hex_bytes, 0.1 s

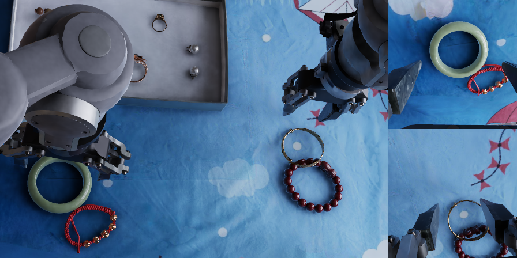R 338 820 358, 1 100 3, 100 -1 -7, 51. L 12 807 249, 0 100 0, 99 0 -11, 88. Camera 863, 20 91 36, 98 -21 0

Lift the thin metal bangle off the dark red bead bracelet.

80080B7ED800800800683800800800800800800000
